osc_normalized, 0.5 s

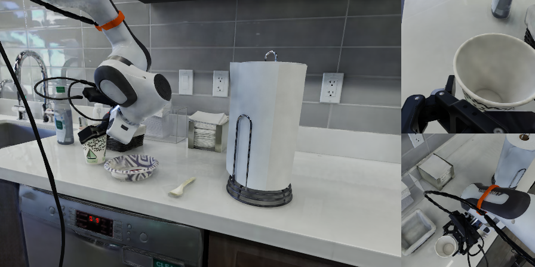R 474 228 79, 0 85 -53, 100 0 0, 88. Camera 2 -456 290, 83 50 -23, 52 -85 3

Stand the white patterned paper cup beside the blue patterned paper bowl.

[0.001, -0.319, 0.159, 0.000, 0.000, 0.000, -0.99]
